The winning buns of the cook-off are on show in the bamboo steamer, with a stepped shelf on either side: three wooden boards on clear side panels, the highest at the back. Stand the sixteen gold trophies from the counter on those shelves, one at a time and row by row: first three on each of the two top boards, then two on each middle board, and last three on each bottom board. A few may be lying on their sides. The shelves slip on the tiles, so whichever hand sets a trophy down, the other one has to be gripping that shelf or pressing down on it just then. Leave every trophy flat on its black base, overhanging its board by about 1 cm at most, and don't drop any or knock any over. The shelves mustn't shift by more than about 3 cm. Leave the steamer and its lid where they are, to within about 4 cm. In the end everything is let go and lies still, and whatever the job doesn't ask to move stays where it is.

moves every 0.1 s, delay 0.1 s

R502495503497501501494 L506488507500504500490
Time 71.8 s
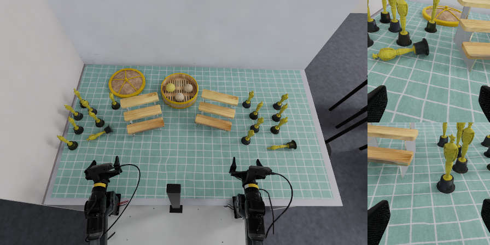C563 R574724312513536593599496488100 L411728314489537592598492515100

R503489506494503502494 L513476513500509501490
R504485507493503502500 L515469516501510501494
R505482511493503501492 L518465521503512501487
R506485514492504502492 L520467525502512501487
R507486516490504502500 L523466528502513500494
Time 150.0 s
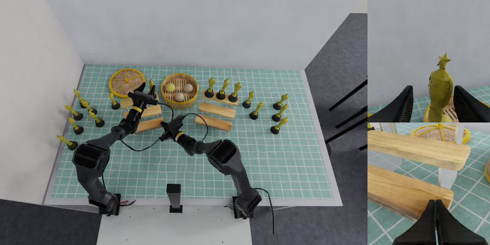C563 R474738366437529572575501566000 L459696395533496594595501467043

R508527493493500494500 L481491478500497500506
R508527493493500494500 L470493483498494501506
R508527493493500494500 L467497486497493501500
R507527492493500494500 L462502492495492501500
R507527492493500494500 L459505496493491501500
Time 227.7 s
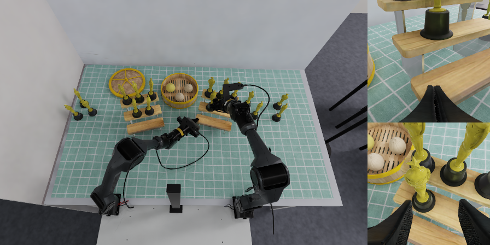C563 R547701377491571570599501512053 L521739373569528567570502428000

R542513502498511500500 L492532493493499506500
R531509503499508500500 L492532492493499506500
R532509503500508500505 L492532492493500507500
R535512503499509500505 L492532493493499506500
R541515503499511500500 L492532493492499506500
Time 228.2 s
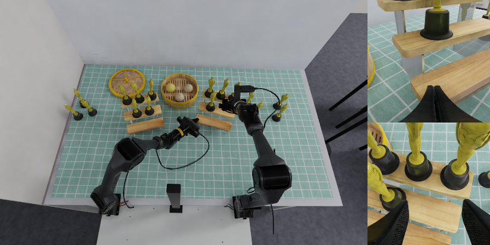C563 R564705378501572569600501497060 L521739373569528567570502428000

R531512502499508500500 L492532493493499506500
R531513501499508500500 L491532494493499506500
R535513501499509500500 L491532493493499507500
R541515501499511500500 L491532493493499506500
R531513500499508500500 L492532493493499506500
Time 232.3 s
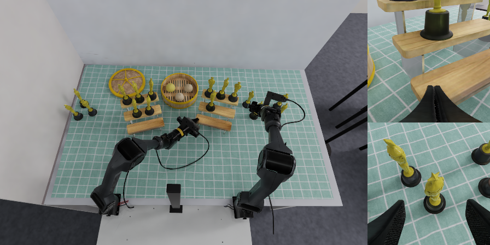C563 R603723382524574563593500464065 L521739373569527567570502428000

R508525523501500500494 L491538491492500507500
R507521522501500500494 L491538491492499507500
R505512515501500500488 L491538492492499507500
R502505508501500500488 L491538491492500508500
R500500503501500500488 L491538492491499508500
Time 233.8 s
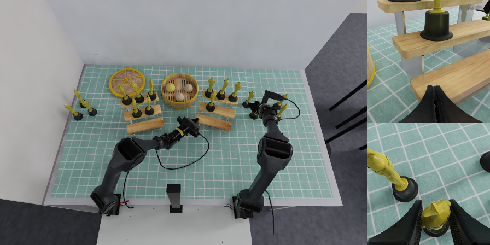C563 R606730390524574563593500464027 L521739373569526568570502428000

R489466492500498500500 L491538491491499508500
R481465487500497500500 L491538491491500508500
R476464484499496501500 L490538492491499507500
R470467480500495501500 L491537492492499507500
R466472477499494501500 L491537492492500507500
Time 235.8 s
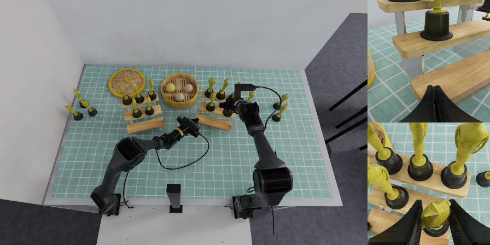C563 R557700377498573569600500503027 L521739373569526568570502428000

R490506509 L491537492492499507500
R493506509 L490538492491500508500
R494504509 L490538492491499507500
R494503508 L491538492491499508500
R494502508 L491537492492499507500
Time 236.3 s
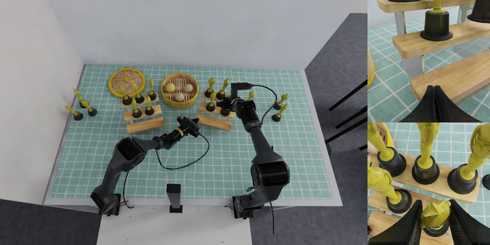C563 R556703380498574568600500504027 L521739373569526568570502428000

R494502508 L491538492492500508500
R495502508 L491537492492499507500
R495500505 L491538492491499508500
R496499503 L491538492491500508500
R496498501 L490538492491499508500
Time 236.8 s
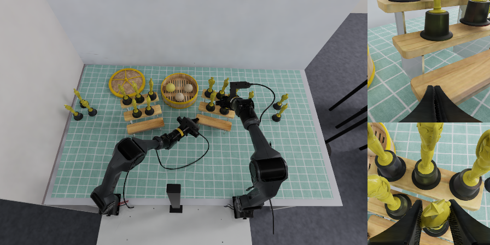C563 R555705383497574568600500504027 L521739373569526568570502428000

R496497501 L491537492492499507500
R496498501 L491537492492500507500
R496498501 L491537492492499507500
R496498500 L491538492491499508500
R496498500 L491538491492500508500
R496498500 L490538492491499508500
R496498500 L491537492492499507500
R496498500 L491538492491500508500
R497498500 L491537492491499507500
R497498500 L491538492491499508500
R498499500 L491537492492500507500
L491537492492500507500
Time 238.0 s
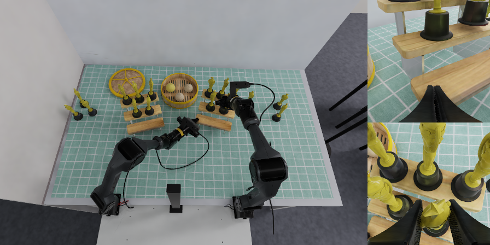C563 R555704383496573569600501505027 L521739373569526568570502428000

R498499500 L491536492492500507500
R498499500 L491538492491499508500
R498499500 L491538491491499508500
L491538491491500508500
L491537492492499507500
L491537492492499507500
R499502500 L491537492492500507500
R500505500 L490538492491499508500
R500506499 L491538492491499508500
R500510498 L491538491492500508500
R500512497 L491537492492500507500
R501510497 L491537492492499507500
R501509497 L491538491491500508500
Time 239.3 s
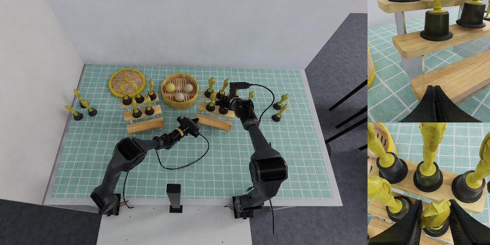C563 R555706383496572569600501505027 L521739373569526568570502428000

R501509497 L491538491492500508500
R500510497 L491538492492499508500
R501510496 L491537492492499507500
R501510496 L491538491491500508500
R500500500500500500500 L491538492491499507500
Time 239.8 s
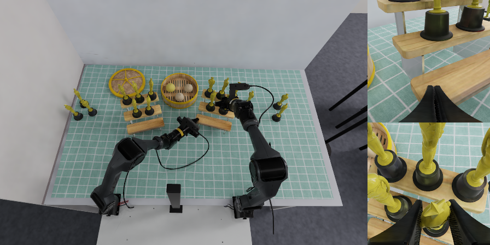C563 R555707383496571570600501505027 L521739373569526568570502428000

L491538492491499508500
L491537492492500508500
R500502499 L491538492492500508500
R501502499 L491537492492499507500
R501502499 L491537491492500507500
R500502499499500500517 L491538491491500508500
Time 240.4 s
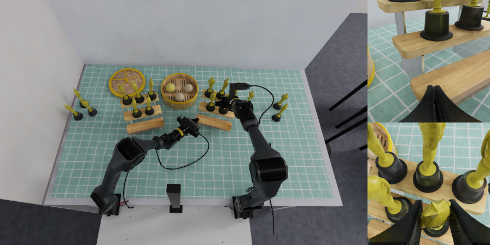C563 R555706383496571570600501505030 L521739373569526568570502428000

R500503498499500500517 L491538492491499508500
R500503498499500500510 L491538491491499508500
R500503498 L491537491492500507500
R500503498 L491536492492499507500
R500503498 L491537492492499507500
R501495486 L491538492492500508500
R502488475 L490538492491499508500
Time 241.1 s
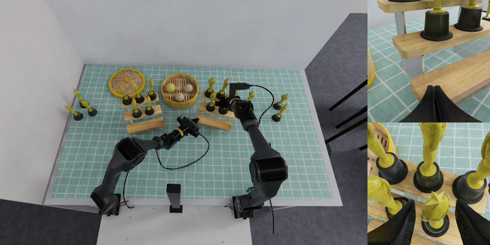C563 R555706382496571570600501505043 L521739373569526568570502428000

R511483466498501499508 L491538492491499508500
R519482464496502499508 L491538492492500508500
R516489475496502499500 L491537492492499507500
R526498488494504498510 L491536492492499507500
R535503497492505498510 L491538491491500508500
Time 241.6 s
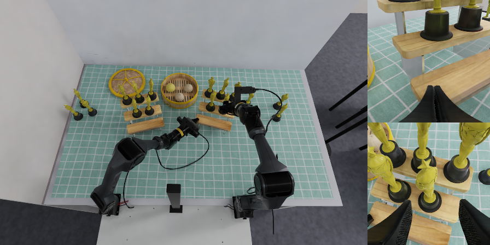C563 R559700372498573568600500503056 L521739373569526568570502428000

R540504501491506498505 L490538492491499508500
R539507510491505499505 L491538492491499508500
R537510517492504499500 L491537492492500507500
R535511520492503500500 L491536492492499507500
R533514522493503500500 L491537492492499507500
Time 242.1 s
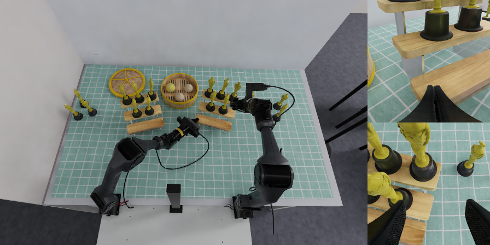C563 R576703378503580560600499496065 L521739373569526568570502428000

R531516524493503501500 L491538491491500508500
R529516523494502501500 L490538492491499508500
R529518523494502501500 L491538492491499508500
R528519521495502501500 L491537491492500508500
R525518518495502501500 L491536492492499507500
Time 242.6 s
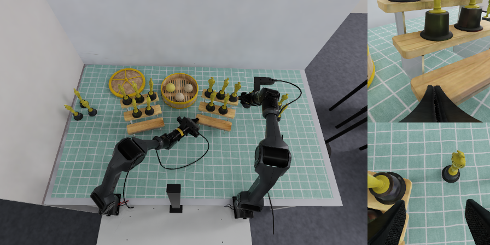C563 R586709388504584554600500493065 L521739373569526568570502428000

R520514513496501500500 L491537492492499507500
R516512510497501500500 L491537492492500507500
R514510507 L490538492491499508500
R513509505498501501500 L491538492491499508500
R512507504 L491538491492500508500
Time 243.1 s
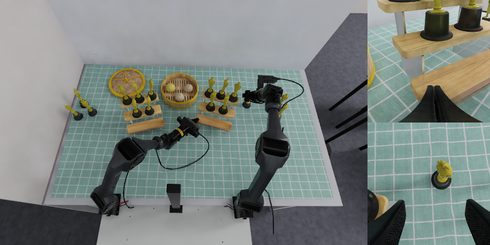C563 R593715393504586552600500492065 L521739373569526568570502428000

R511506504 L491537492492499507500
R509505503498501501500 L491537492492499507500
R509505502 L491538492491499508500
R509505502 L490538492491499508500
R508505501 L490538492491499507500
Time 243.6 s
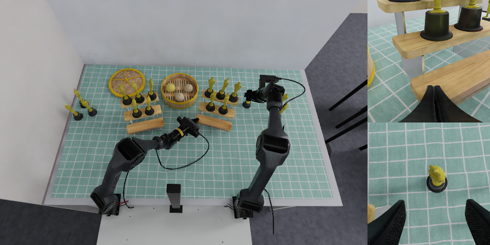C563 R596717395504586551600501492065 L521739373569526568570502428000

R506503500 L490537493492499507500
R504502499 L491537492492499507500
R503500498 L491538492491499508500
R503500498 L490538492491499508500
R503500498 L490538492491499508500
R503500498 L490537492492499507500
R503500498 L491536492492499507500
R503500498 L490537492492499507500
R503500498 L490538492491499508500
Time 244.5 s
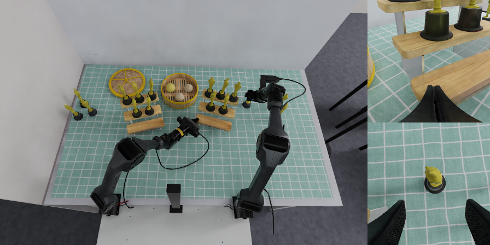C563 R597718395504586550600501491065 L521739373569526568570502428000

R502501499 L490538493491499507500
L490538492491499507500
L491537492492499507500
L491538492491500508500
R500511509499499500500 L491538492491500508500
R500521519 L491538492491499508500
R499529524 L491537492492499507500
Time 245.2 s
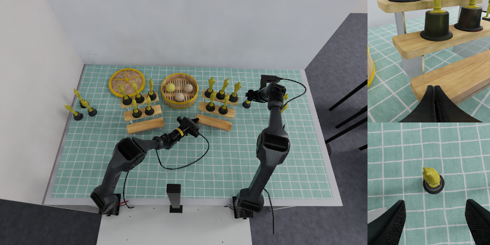C563 R598722398503587549600501491065 L521739373569526568570502428000

R497531525 L491537492492500507500
R496525525501498500494 L491537492492499507500
R497518525502498499494 L491538491491500508500
R497509518502499499488 L491538491491500508500
R498503511502500499488 L491538492491499508500
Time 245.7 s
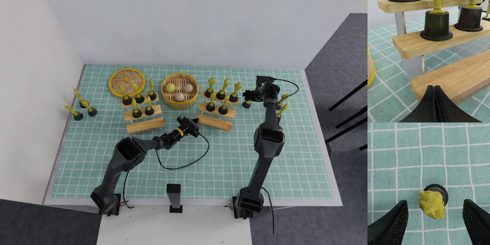C563 R598732405502588548600502493055 L521739373569526568570502428000

R498499506502500500488 L491537492492499507500
R498498504501500500488 L491536492492500507500
R498499504501500499488 L491537492492500507500
R497499503501500500488 L491538491491500508500
R497500501501500500488 L491538492491499508500
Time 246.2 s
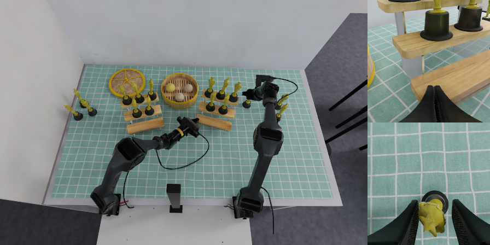C563 R598732407502587549600501493030 L521739373569526568570502428000

R497500501501500500488 L491538492491499508500
R497500502500500500488 L491537491492500507500
R497500502501500500494 L491536492492500507500
R497484500501500500494 L491537492492500507500
R497469498500500500494 L491538491491499508500
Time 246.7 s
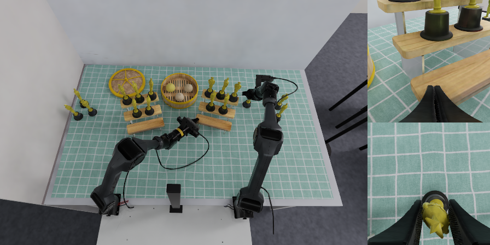C563 R598730407502587549600501494028 L521739373569526568570502428000

R495452488500500500504 L491538491491499508500
R494441477 L491538491492500508500
R493440465 L491537492492499507500
R493441457 L491537492492499507500
R494450451 L491538492491500508500
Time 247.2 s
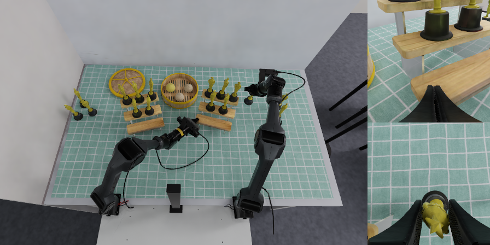C563 R594710398500587549600502495028 L521739373569526568570502428000

R493455447 L490538492491499508500
R490465451 L491538492491499508500
R487473456 L491537492492500507500
R486478460 L491536492492499507500
R479487464500499499500 L491536492492499507500
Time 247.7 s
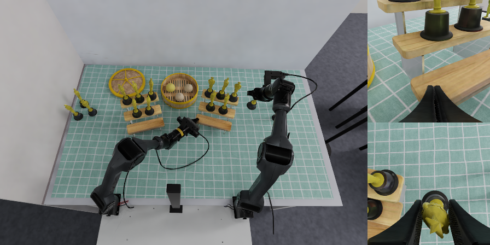C563 R589695378501587550600503494028 L521739373569526568570502428000

R472493467500498499500 L491538491492500508500
R467496469500497498500 L490538492491499508500
R465502478501496498500 L491538492491499508500
R463506485502495498500 L491538492491499508500
R462509489502494498500 L490537492492499507500
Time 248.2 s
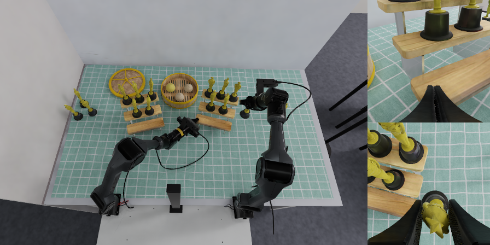C563 R574696367497588547600502501028 L521739373569526568570502428000

R462511491502494499500 L490536492492499507500
R462512493503494499500 L490537492492499507500
R461513494503494499500 L490538492491499508500
R461512494503494499500 L490538492491499508500
R460511494503493499500 L490538492491499507500
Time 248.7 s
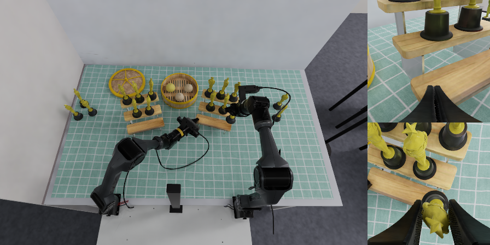C563 R558702364493588546599503510028 L521739373569526568570502428000

R460510494503493499500 L491537492491499507500
R459508496504493499500 L491537492492499507500
R459506497504493499500 L491538492492500508500
R459505499504492499500 L490537492492499508500
R462507506503494499500 L490538492491499508500
